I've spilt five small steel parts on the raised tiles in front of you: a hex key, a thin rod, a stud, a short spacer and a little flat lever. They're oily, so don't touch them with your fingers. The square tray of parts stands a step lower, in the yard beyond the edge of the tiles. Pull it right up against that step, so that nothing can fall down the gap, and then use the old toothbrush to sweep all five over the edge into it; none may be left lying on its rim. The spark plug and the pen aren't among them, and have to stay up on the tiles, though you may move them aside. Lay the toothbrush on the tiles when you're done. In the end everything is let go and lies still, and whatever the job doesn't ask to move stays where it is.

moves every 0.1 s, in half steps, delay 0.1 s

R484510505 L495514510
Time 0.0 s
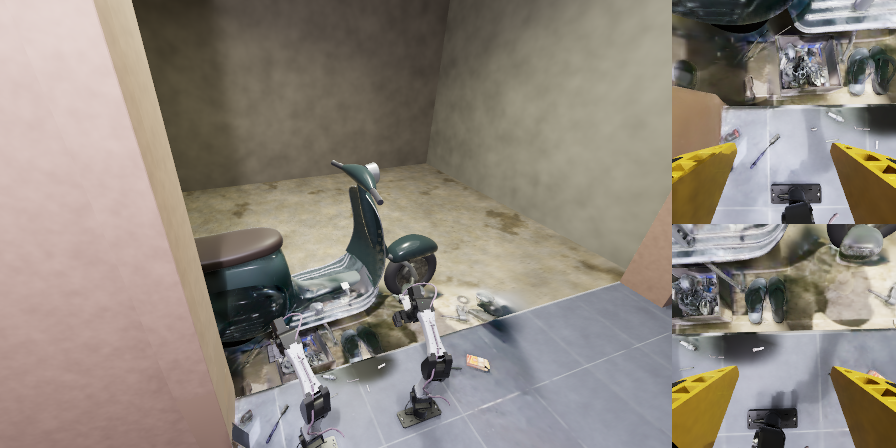C529 R581790527487587547595498531094 L441790479486589544595500531094

R467520508 L490528521
R428546519498498500493 L479562547498498500490
R398562525498496500493 L469588566496496500490
R378580529496498500491 L466616580492494495487
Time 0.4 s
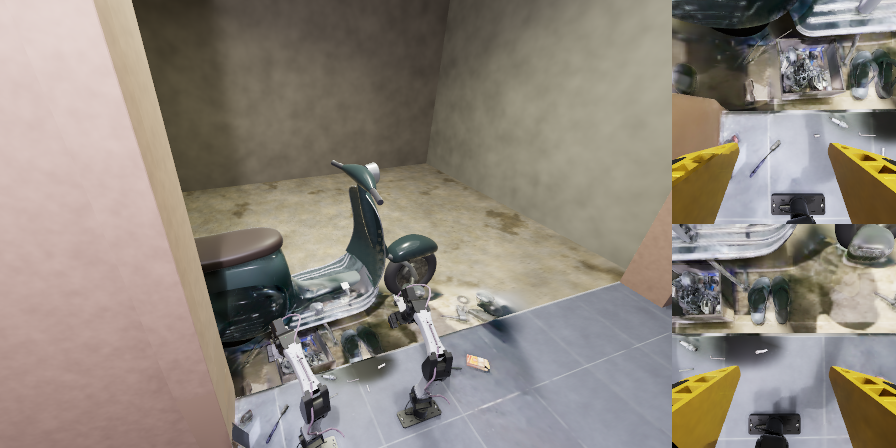C529 R573795529485587546594498535089 L438796485485588545595500531087

R371588533496502500494 L466624584492494495492
R371590533496506500491 L466624584494492496488
R373590533496506500493 L466622582494492498492
R373588533496506498491 L466622582494492498488
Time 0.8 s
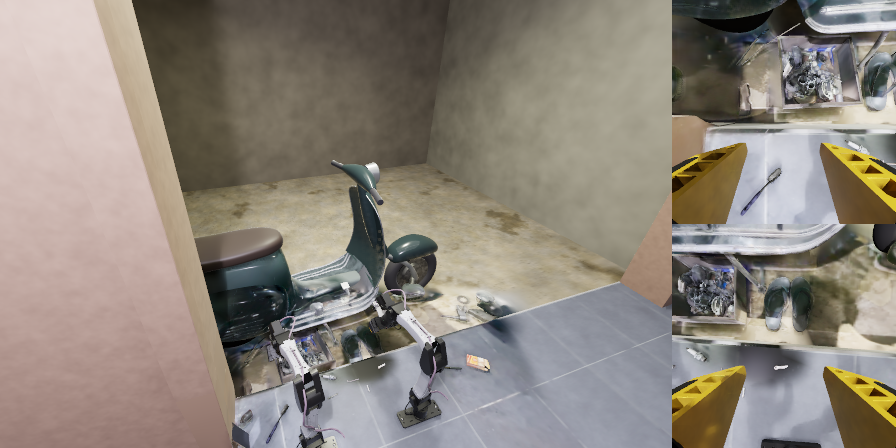C529 R550810535482588543591499541077 L431817500485589543594500533071

R371590533496506498494 L466624584492494497491
R367588532498504498492 L468626582492494497488
R363578538500502502494 L468628582494494498492
R358564544504502504491 L472626578496494498491
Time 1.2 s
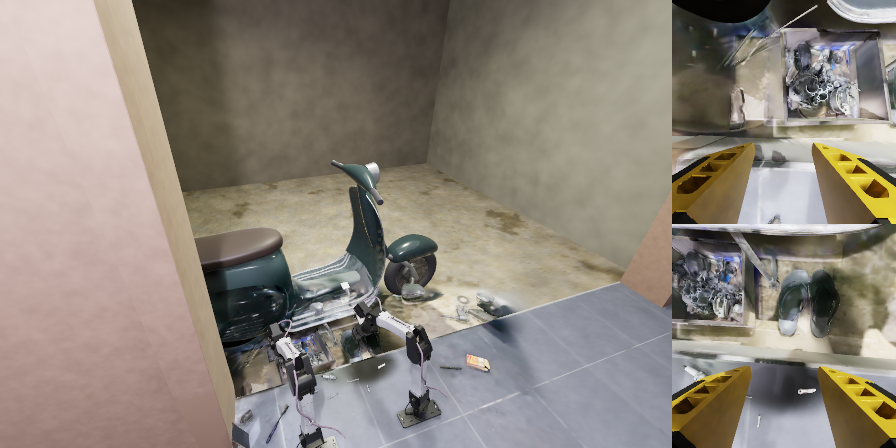C529 R528829539485591538591498542066 L424839514485590540593500536055

R354558548506500506494 L472624576498496500494
R352562545506500506491 L477610571502496500494
R352566545506498506494 L481594567506498502500
R372584551506500506491 L486562551506498502500
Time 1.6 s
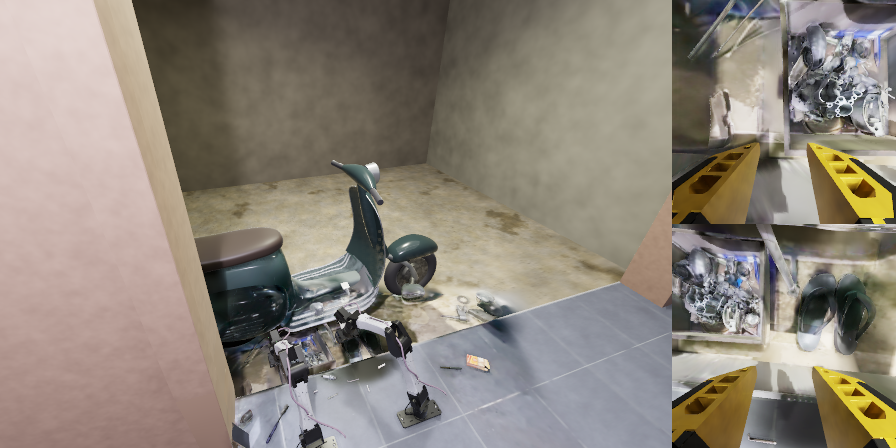C529 R505844545484592536589498545054 L420863523486592536593500537045

R392602556506500506494 L491538543
R430608555506502504494 L493508536506498502500
R454606553506500504500 L494492534508500505500
R473572542506500504500 L496486528508500505500
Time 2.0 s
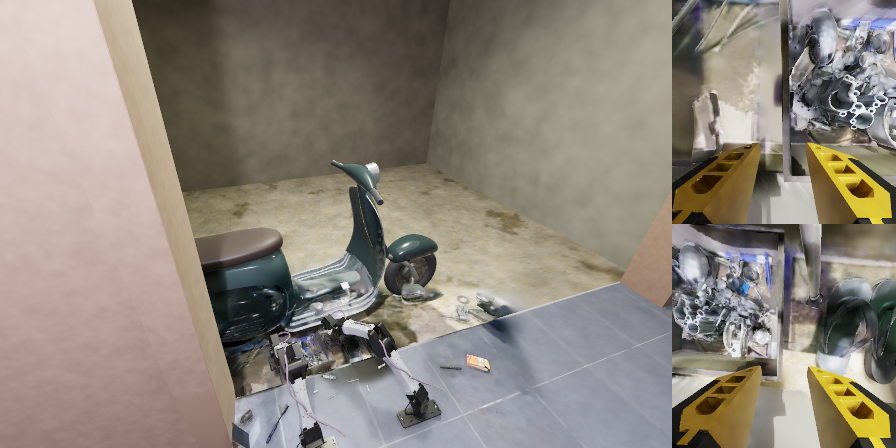C529 R490865552483592535589499545045 L419872526486592536593500538045

R477540536506500504500 L496486526508500505500
R480506529506500504500 L496486524506500502500
R482488529508500507500 L496488522
R486484523508500507500 L497490520
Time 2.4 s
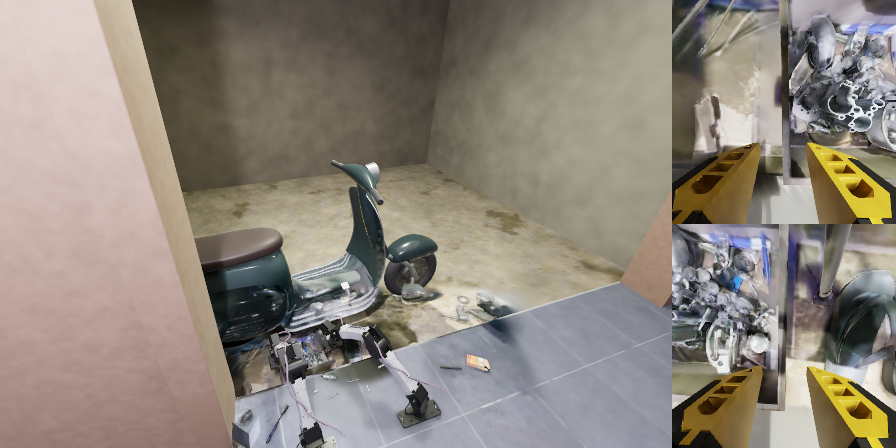C529 R488875554484592535589498545044 L418871528485592537593500538045

R490486521508500505500 L499498510
R491488519506500504500 L500502504
R493488520506500504500
R493490518506500504500
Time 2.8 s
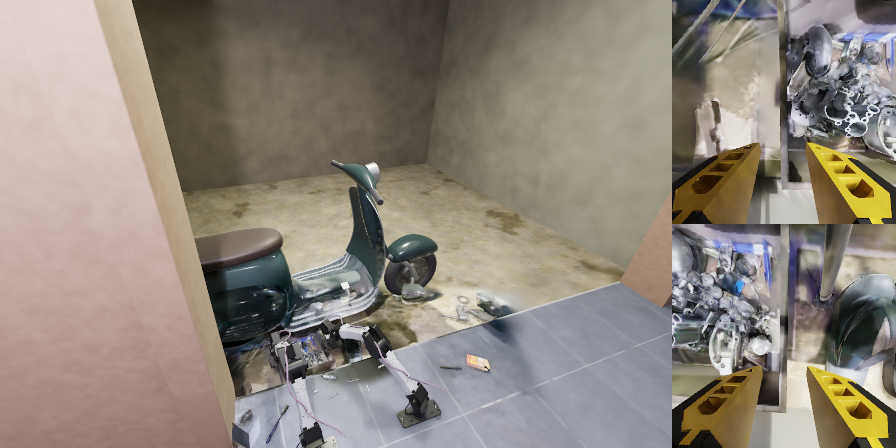C529 R487874555483592536589499545044 L418871529485591538593500538045

R495494512
R498498504
R498500502
hold
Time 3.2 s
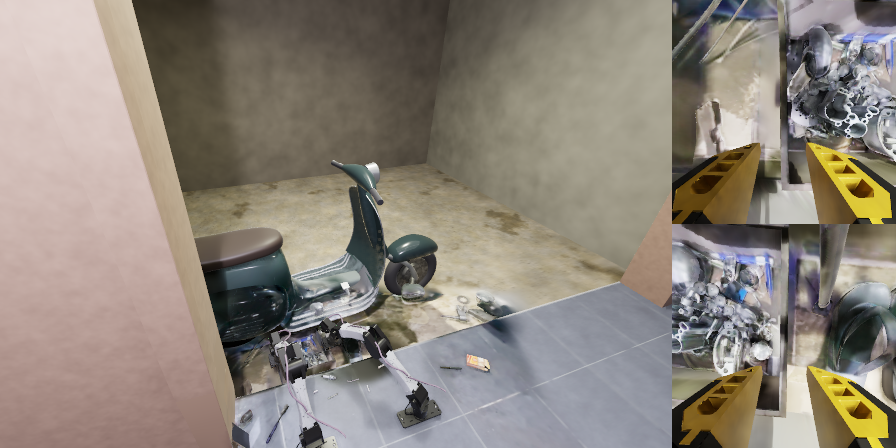C529 R486872557481591538589500545044 L418870530485591539593500538045

hold
hold
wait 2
R498508504 L498510504
R496518506 L497518508
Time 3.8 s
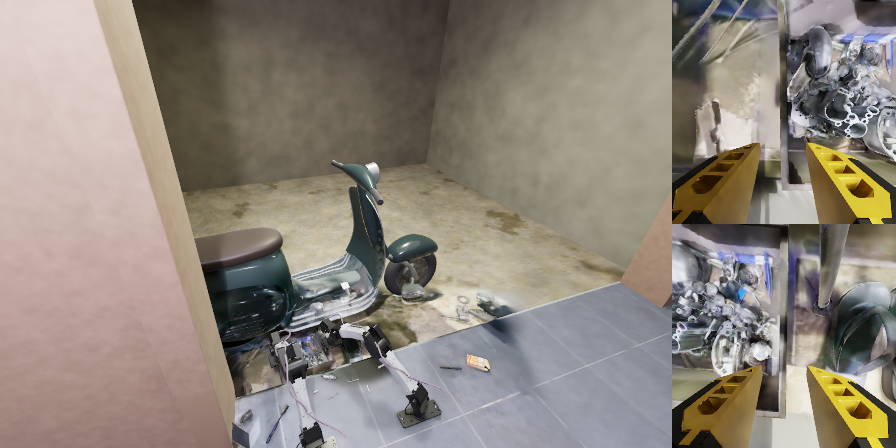C529 R486873557481591538589499545044 L418870530485591539593500538045

R491544513 L493542516
R491564519 L490562521
R490572521498502498500 L490570523
R495570520 L492568522
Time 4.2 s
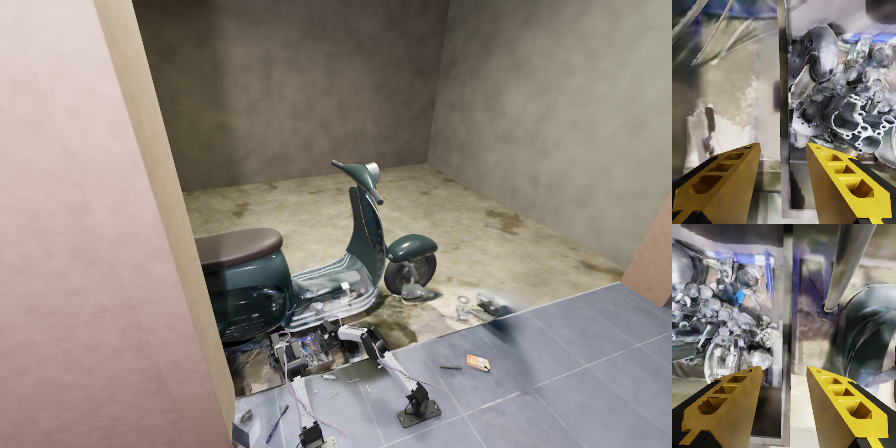C529 R484880559481590538589500545044 L416878533484591539593500538045

R495546518 L495546518
R495526514 L495528514
R495508510 L497510508
R498500506 L498502506
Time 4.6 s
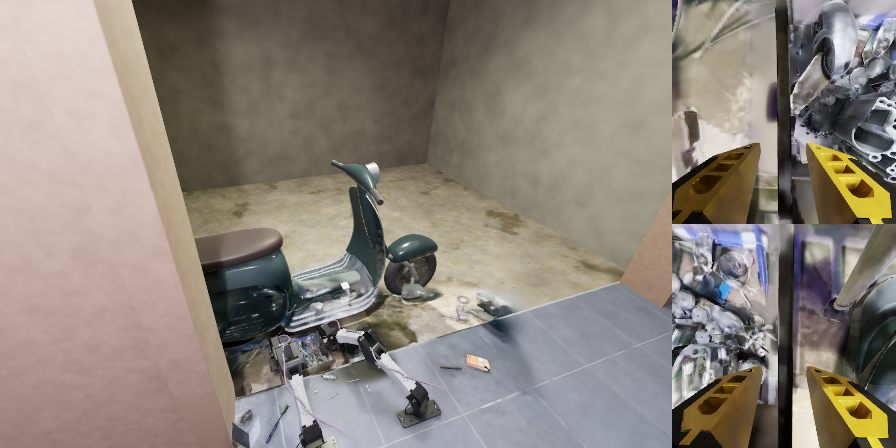C529 R483889562482591538589499545044 L416886535485591538593500538045

hold
hold
hold
hold
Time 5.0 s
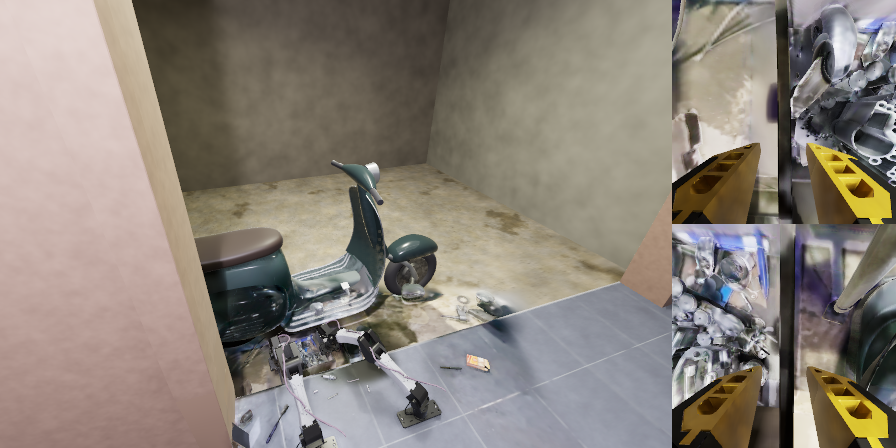C529 R483889562482591538589499545044 L415886536485591539593500538045

R502500502500502500460 L502502500500500500460
R502500502500502500460 L502502500500500500460
R500500500500500500481 L502502500500500500481
R498500500502498498490 L498500498500502500489
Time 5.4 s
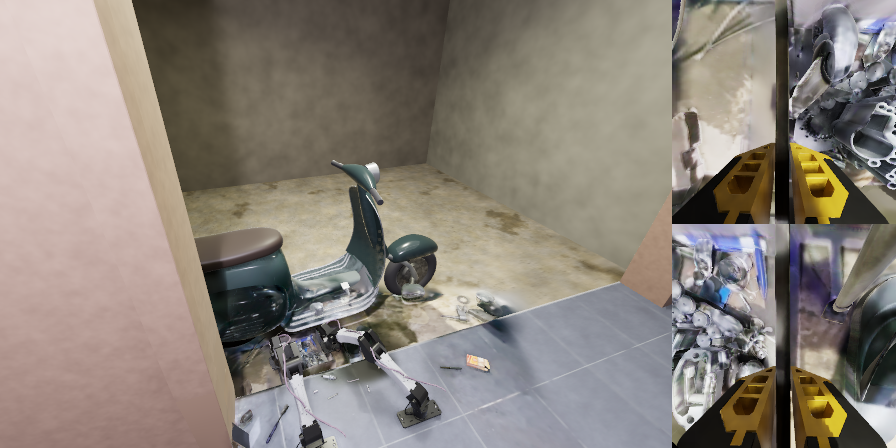C529 R483889562482591537590500544011 L416886536483591538592500539012

R498500500502498498490 L498502498500502500489
R500500500502498498490 L498502498500502500489
R503492484 L503492482
R510484469 L508484467
R515484457500500496490 L513484457
R526484450496502494490 L518484447494504498490
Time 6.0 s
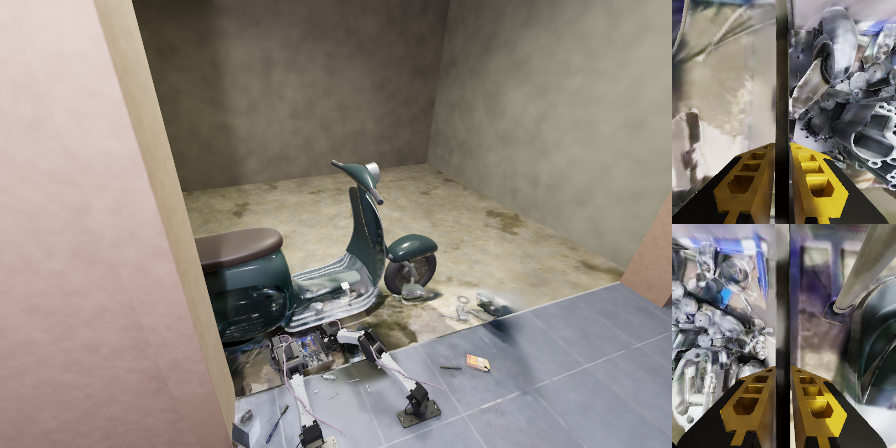C529 R483889562480590539590501544011 L416886536482590540592501539012

R526482440493502491490 L522482441490506495490
R529482434491504491490 L523482437490506495490
R527480434491504491490 L525482436490508495490
R527480432493502491490 L523480435490508495490
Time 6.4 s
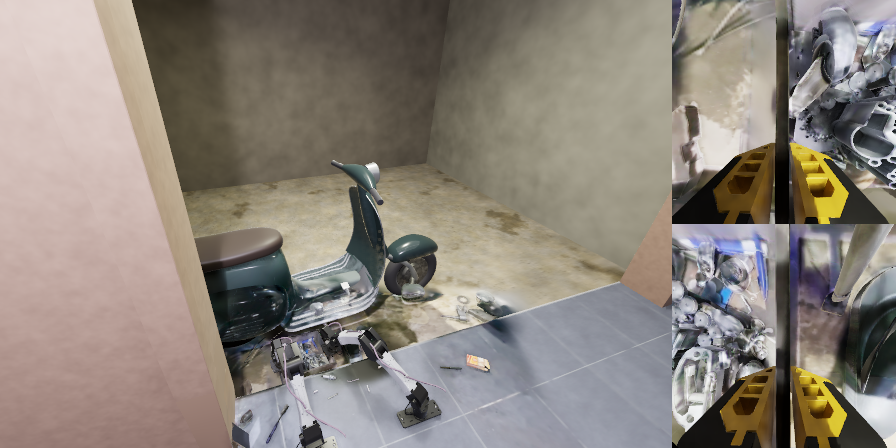C529 R485889558481590539590501543011 L418886532482590540592501538012

R525480432492502493490 L523480435490508495490
R525478430492502493490 L523478435490508495490
R525478430493502491490 L521478435490508495490
R525478430492504493490 L521478435490510495490
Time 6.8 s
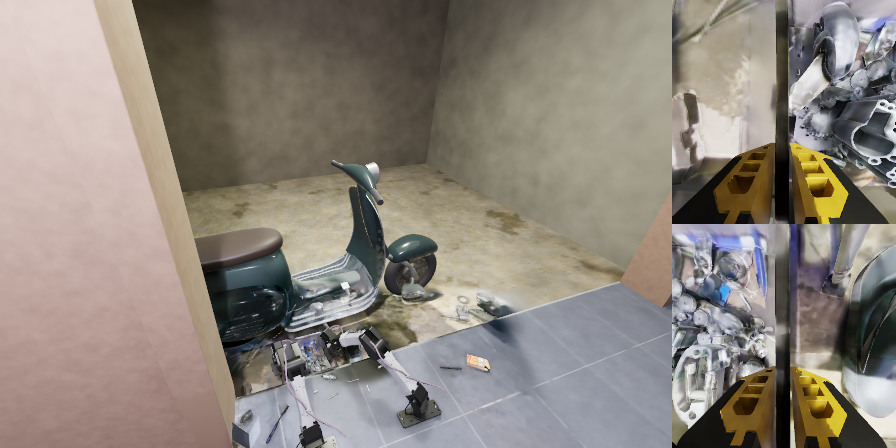C529 R488889552482591537591501542011 L420886527484591537593501537012

R523476431492502493490 L521476437490510495490
R523476429494502494490 L521476435492510495490
R519476435494502494490 L518476439492508495490
R516476439496502494490 L516476441494508496490
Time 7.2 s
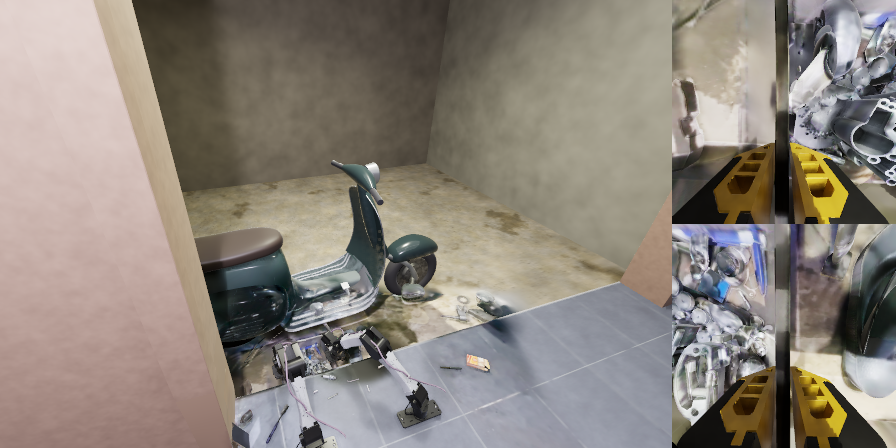C529 R491889546484593534591501541011 L423886522485592535593501536012

R514476445 L514474447496508496490
R514476447 L514476447496508496490
R514476449 L514476447496506496490
R514476447 L514476443494506496490
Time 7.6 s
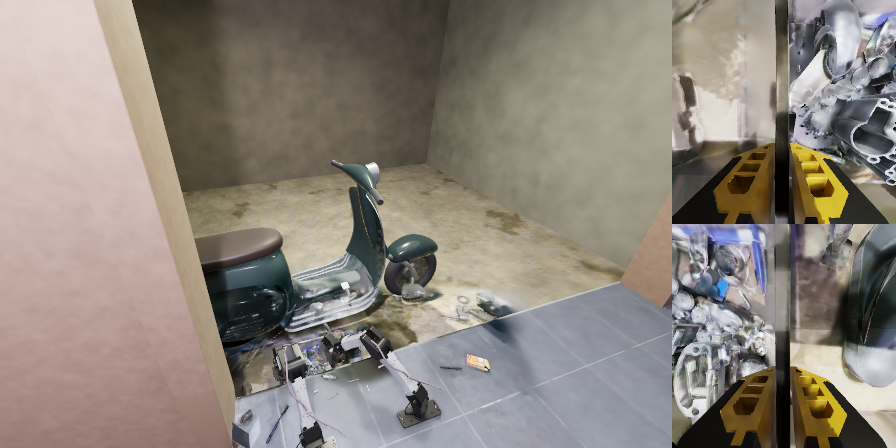C529 R492889543484593534592501540011 L423886520485592536594501535012

R514474443 L515476437492506495490
R514474439496498494490 L517476433492506495490
R514474439494498494490 L515474435490506495490
R514474439494498494490 L512472439490504495490
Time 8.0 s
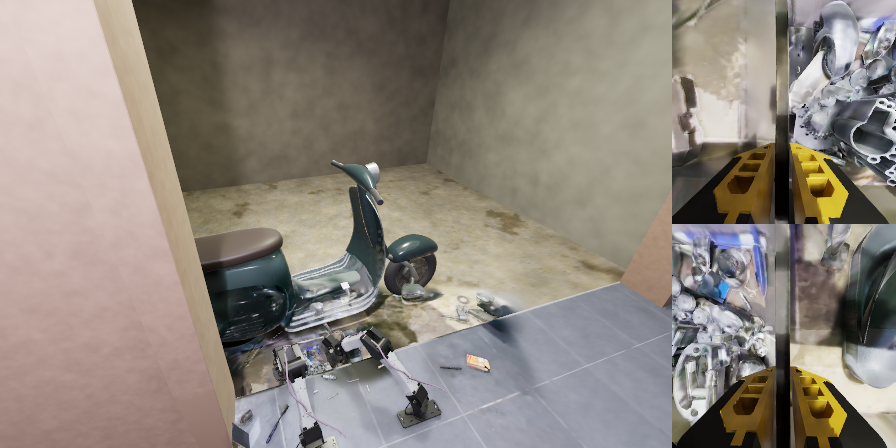C529 R492889543483592536592501539011 L424886520485591538594501535012

R507482462492498493490 L505480462490504495490
R499490486492498493490 L497488484490504495490
R495492492492498493490 L497494488488504495490
R492496499494498494490 L494498496490504495490
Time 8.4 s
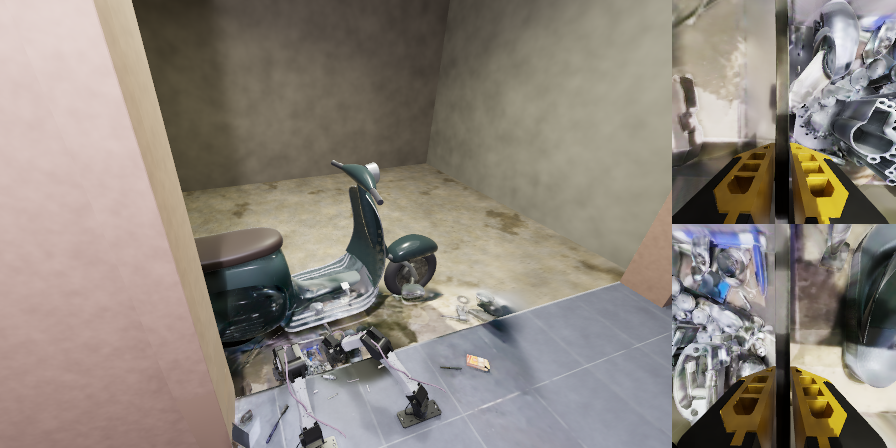C529 R492889543484592535592501539011 L424886520485592537594501535012

R492496499 L494498494494504498490
R494498496 L494498494
R494498496 L497498492
R494498498 L497498492
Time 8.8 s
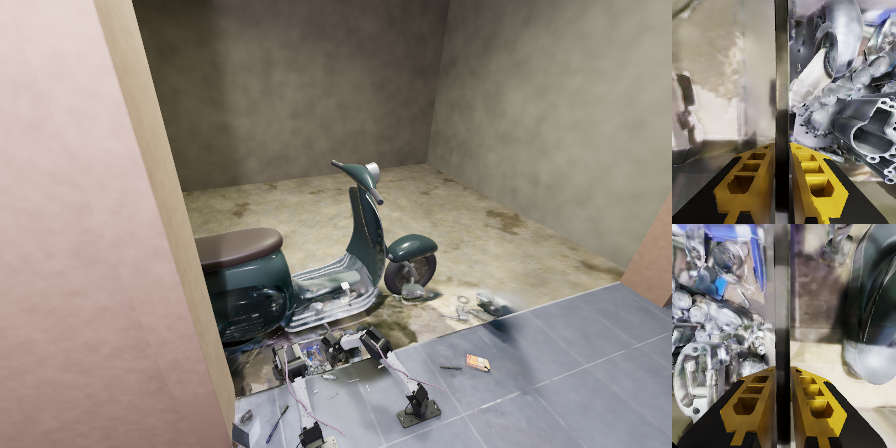C529 R492889543486594532592500539011 L424886520487593534594501535012

R494498496 L497498492
R494498496 L497498492
R494498496 L497498492
R494498498 L494498494
R494498498 L496498494
R494498498 L496498494
R494498498 L496498494
R494498498 L496498494
R494498498 L496498496
R494498498 L496498496
R494498498 L496498496
R494498498 L496498496
R494498498 L496498496
R498498500502498498526 L498500498500504500525
R500500502502498498526 L500500500500504500525
R502484496502498498518 L502484500502502500518
R503466490 L510464507
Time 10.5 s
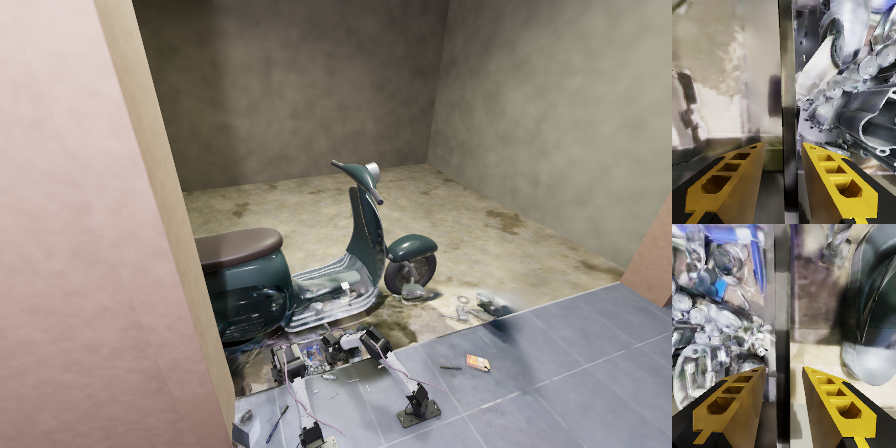C529 R492888544486593533592499540036 L423887518488594531595502531036

R505420484 L514414503506496498500
R504370478 L510364505510494501500
R494318475505498508500 L508324505518492503500
R482286473511498515500 L506314500520492505500
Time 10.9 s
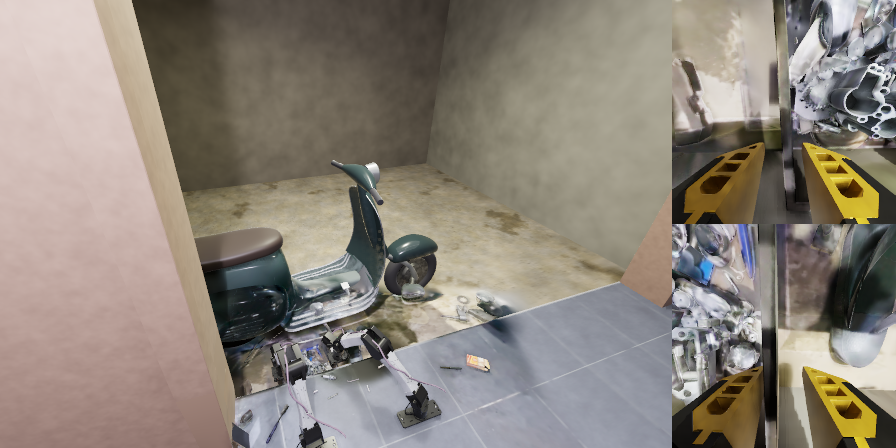C529 R497883540493596528591495540036 L425877513491596525596501529036

R480298450509484515500 L510328475518496503500
R483328427503468510500 L513342455518500503500
R483384409498446504505 L510386420518514503500
R477424400494430500505 L512428391518528501500
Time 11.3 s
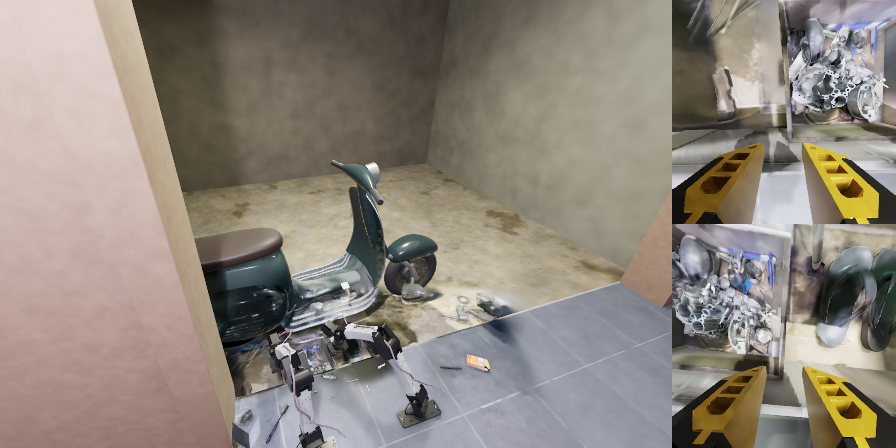C529 R495856534488595530588496548037 L426850505490595530596501528036

R479456396490420495506 L516478361510540497500
R486476391487414491500 L521502355508550497500
R490484389487412491505 L522506361512556497500
R490484387486410493500 L524504365514560499500
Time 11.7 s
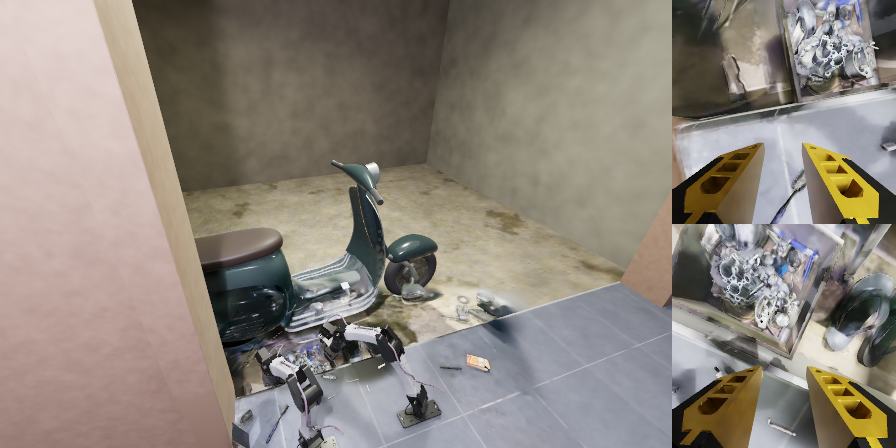C529 R491851521483596522564494576045 L425844480497594534599499513036

R492480393486416493500 L522504369518564501500
R493478399486422495500 L519504373518566503500
R494476421488440499500 L516504387520564505500
R490472441492454505500 L511504401519562509500
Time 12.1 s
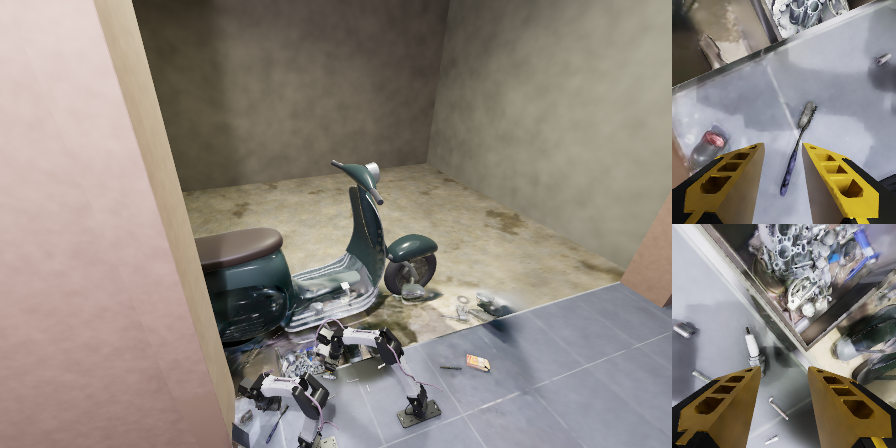C529 R491852508484598509530496595047 L426845453510593537599494489036

R493470459493472508500 L509506432517552509500
R494470470495482508500 L505508460513542509500
R496470474495490508500 L501506488510526507500
R498470474496492506500 L496502502508514507500
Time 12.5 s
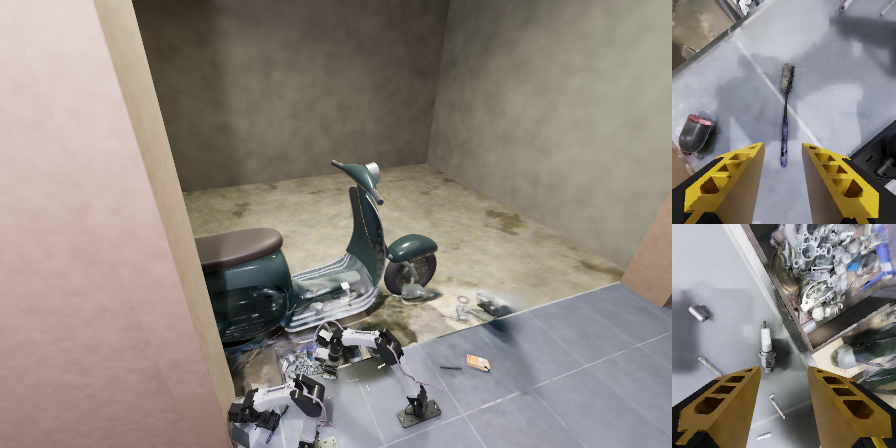C529 R490852505484599505517498599047 L428845439518590539594497465036

R498470474494494506500 L495500510506504502500
R496470474495494508500 L497500512
R493470481497496510500 L497500512502494498500
R497476488497498508500 L497500512502492498500
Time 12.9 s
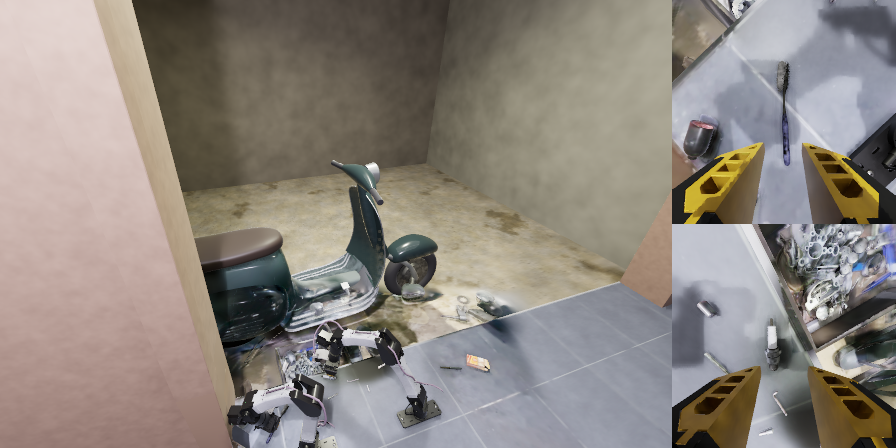C529 R490851503483599503515499599047 L428845439518590539591500459036

R500490494 L497502510502492498500
R504506496 L497502508502494498500
R504510498 L500502506
R506510500 L502502504
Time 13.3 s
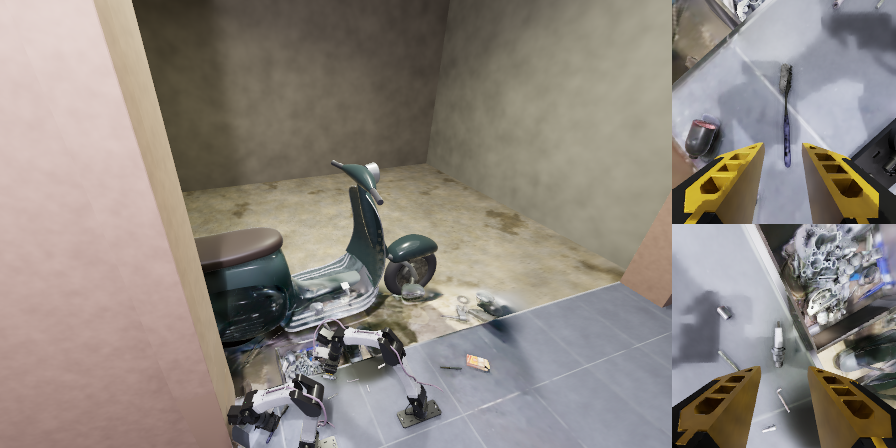C529 R489847502480598502514500599047 L428845440518589541592500461036

R506510500
R504510500
R504510500
R504508500
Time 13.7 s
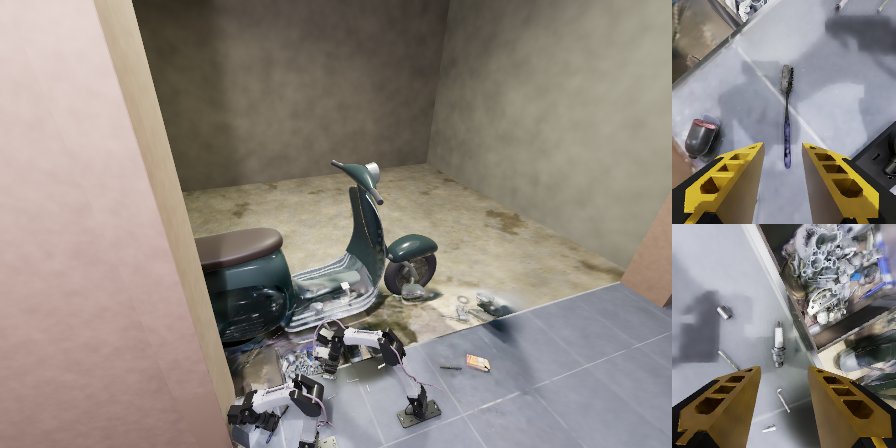C529 R489847502480598502514501599047 L428845440518589541593499462036

R504508500
R502508500
R502506502
R500504502
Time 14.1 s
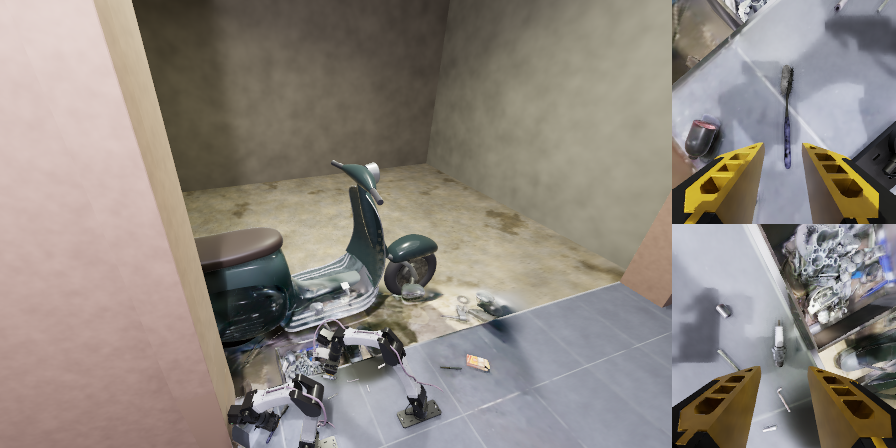C529 R489848502480598502514501599047 L428845440518589541593499462036

R502504502
R500504502
R500504502
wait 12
R500516496
R501532492
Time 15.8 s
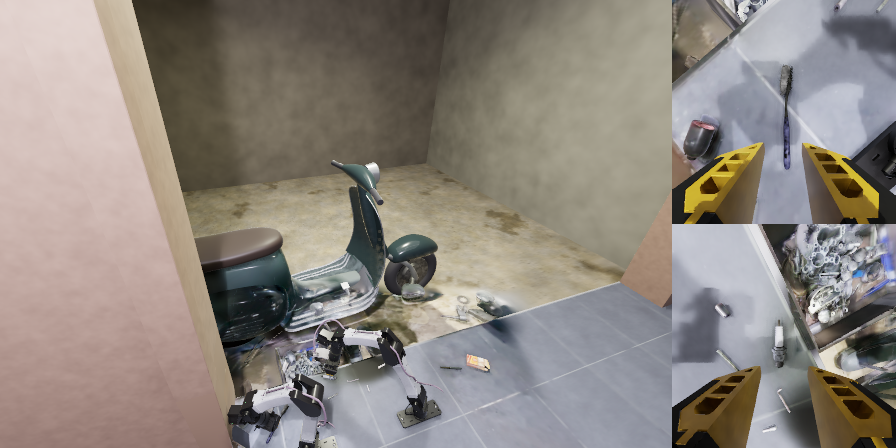C529 R489848502480598502514501599047 L428845440518589541593499462036

R505562486
R509578481498502496500
R509574481498502494500
R511564481498502494500
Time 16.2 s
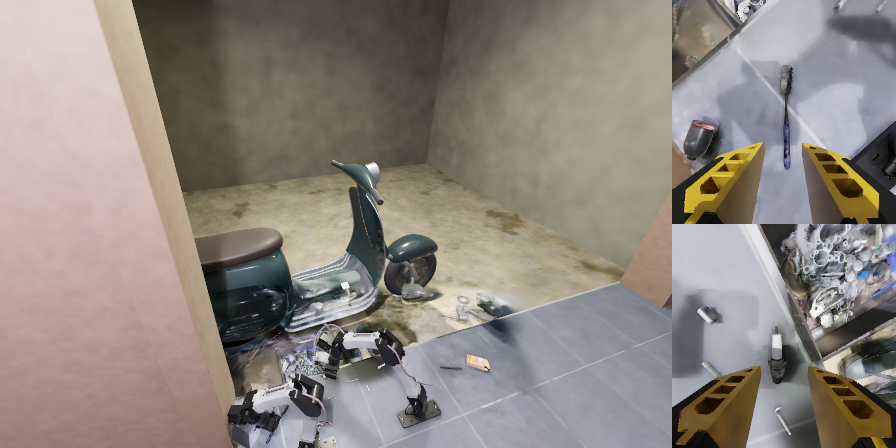C529 R489857501479598503514500599047 L428845440518589541593499462036

R507542486
R507526490
R505516490
R503512492
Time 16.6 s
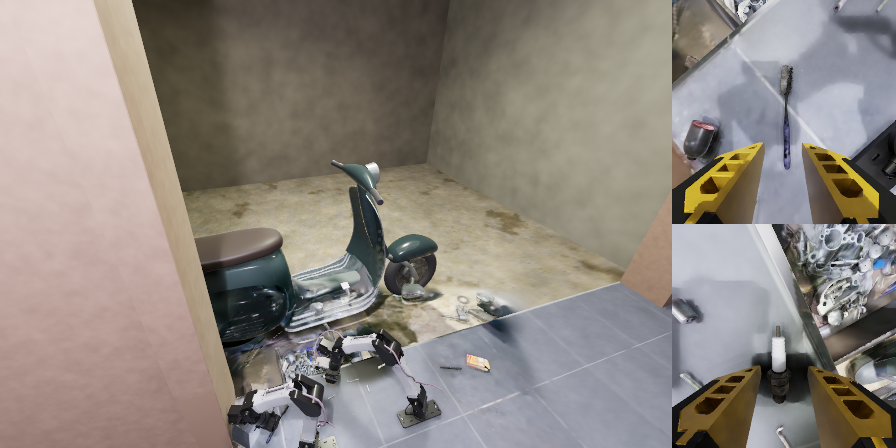C529 R489863500480598502515501599047 L428845440518589541593499462036

R503508490
R503508492
R503506492
R503506492
R503506492
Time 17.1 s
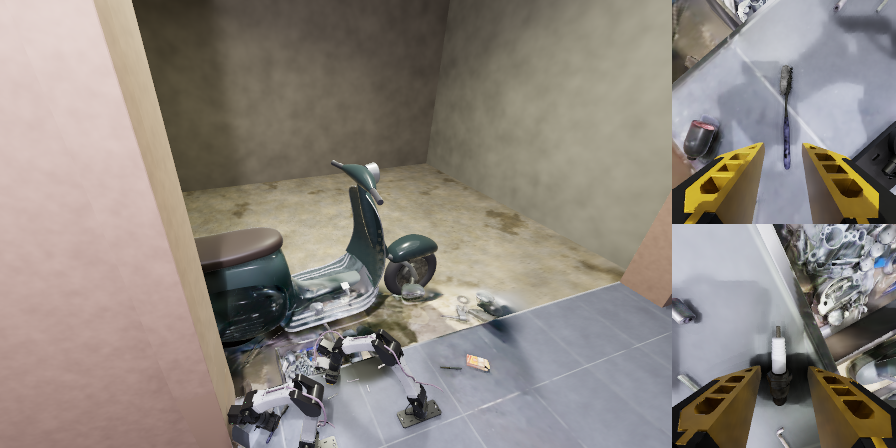C529 R490864500480598502515501599047 L428845440518589541593499462036

R502504494
R502502496
R502502496
R502502496
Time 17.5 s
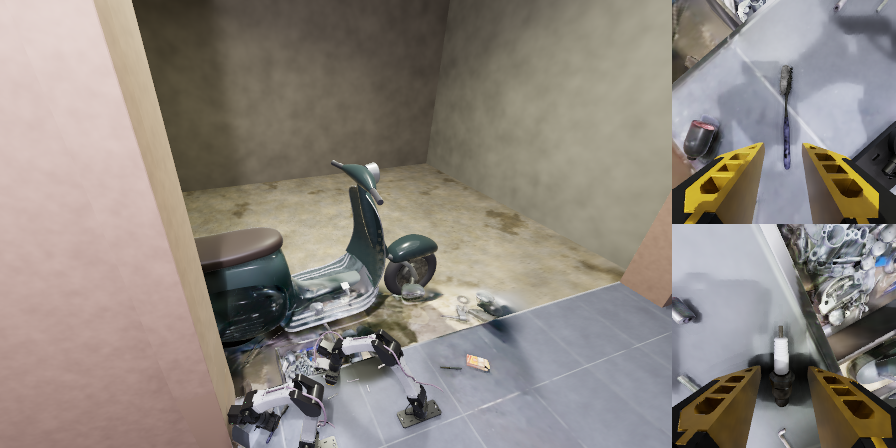C529 R490864500480598503515500599047 L428845440518589541593499462036

R502502496
R502502498
R502502498
R502502498
R502502498
R502502498
R502502498
R502502496498500498460
R502502498498500498460
R502502498498500500476
R502502500500500500477
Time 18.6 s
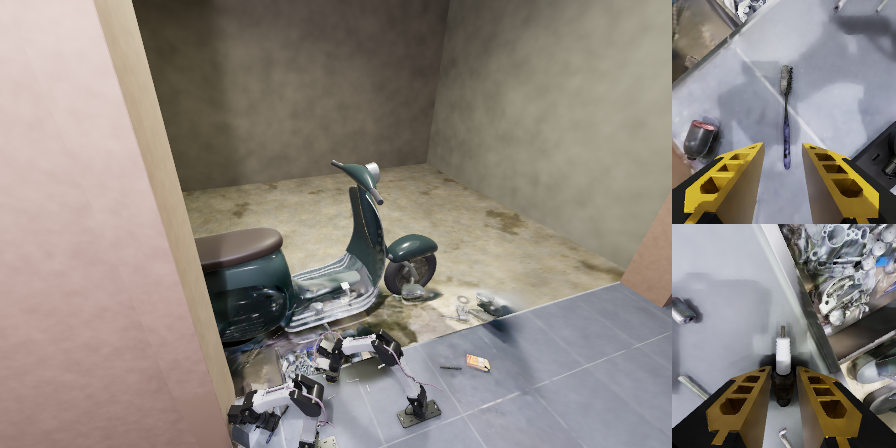C529 R489864500480598503515500599024 L428845440518589541593499462036

R502502498500500498477
R502502498498500498477
R502484500
R502466500
R510420505500502502490
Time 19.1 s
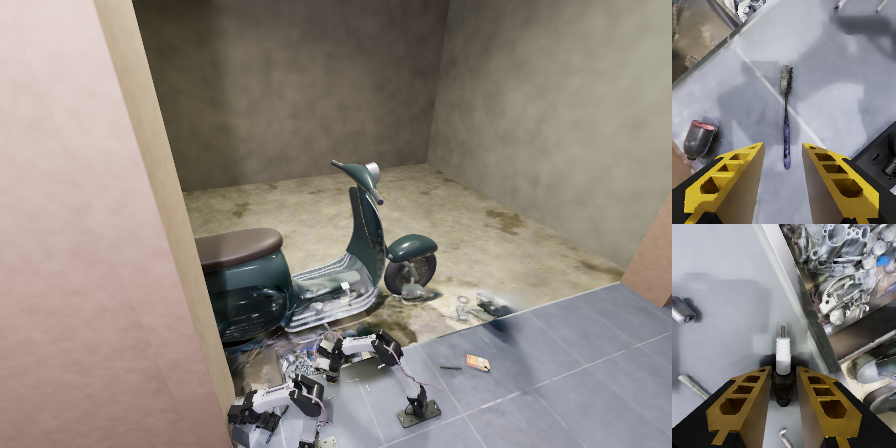C529 R490864499482598502515500599024 L428845440518589541593499462036

R511374511504506506490
R544372531507520515490
R570378553512534525490
R612408560513544521490
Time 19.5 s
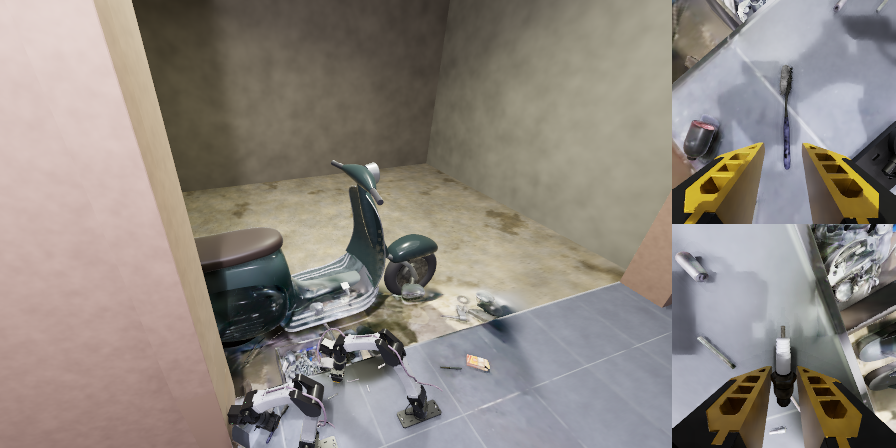C529 R500857497490599499518503598024 L428845440518589541593499462036

R636442564511548515490
R640462558509546511490
R640464558511546511490
R638460558513546511490
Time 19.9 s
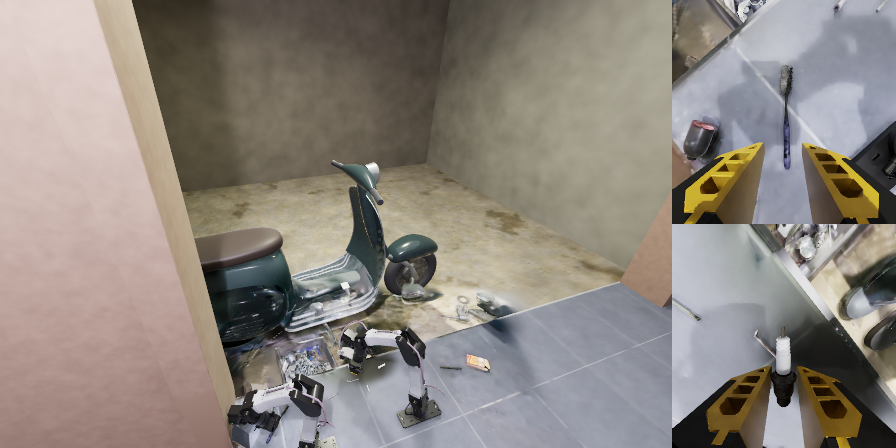C529 R524852504488599503542503591024 L428845440518589541593499462036

R638460558513546511490
R640464558513544509490
R642468556514542507490
R645470553512538505490
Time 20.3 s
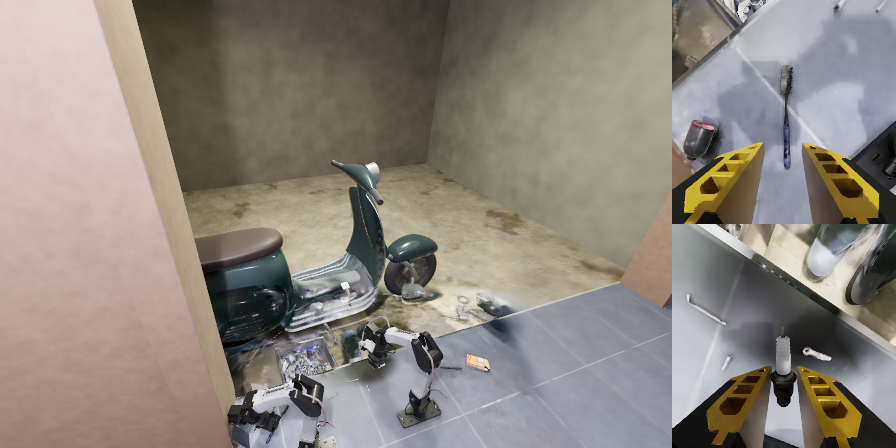C529 R549850511488599508566502575024 L428845440518589541593499462036

R645470549512536505490
R647472547512534505490
R647474545512532503490
R647474545512530503490
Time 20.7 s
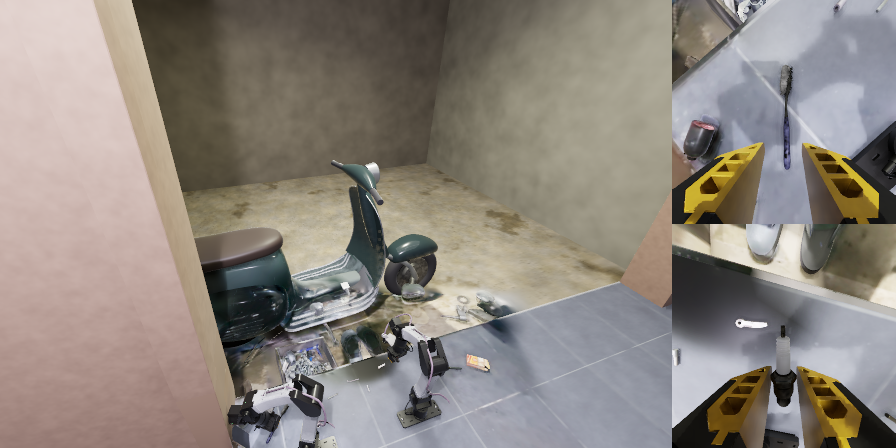C529 R575850518490599511584502554024 L428845440518589541593499462036

R647474545512530501490
R625500543510524501490
R603522546512518499490
R561542543514506499490
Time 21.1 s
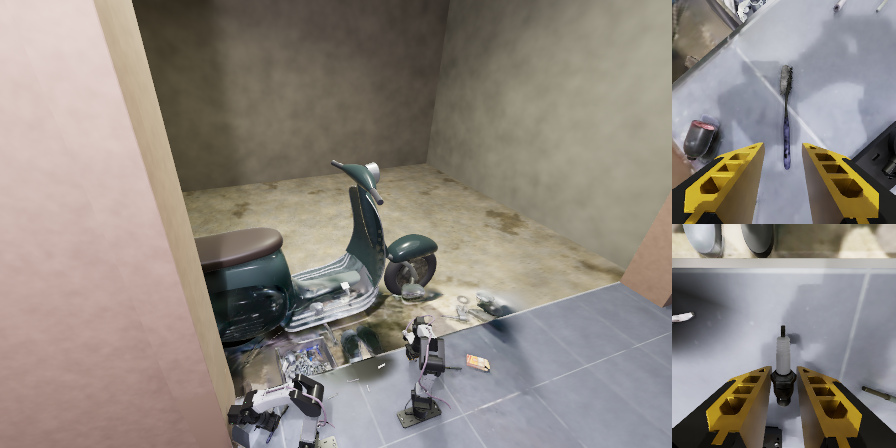C529 R599852522493599513594503534024 L428845440518589541593499462036

R530558524510500499490
R510550507
R508532505
R509508513508498501490
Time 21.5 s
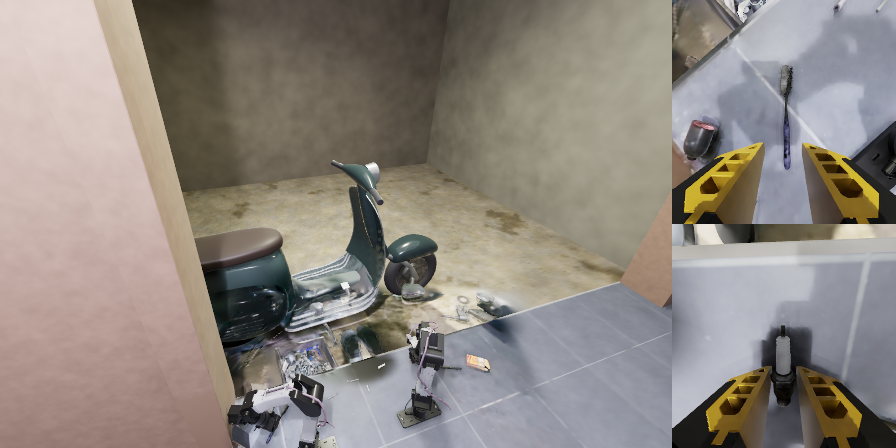C529 R603863524493599514594502533024 L428845440518589541593499462036

R511498517510500501490
R509496515508500501490
R509496513506500498490
R509496511
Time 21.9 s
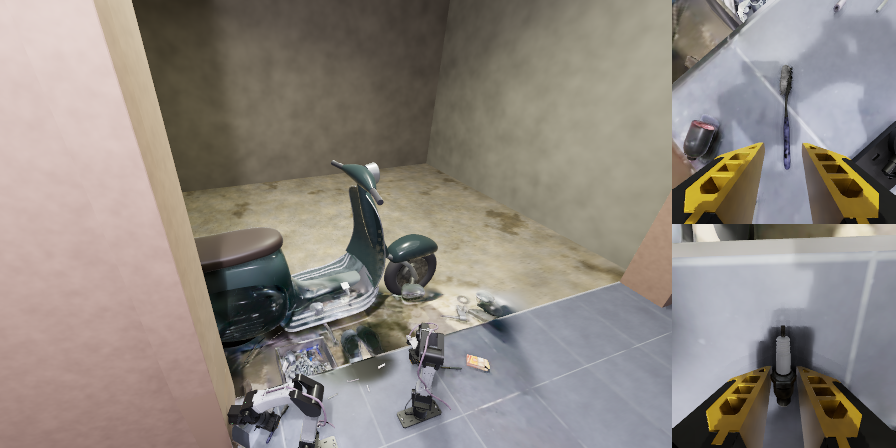C529 R603865525493598516594502533024 L428845440518589541593499462036

R509496511
R509496511
R509496511
R507496509
R507496509
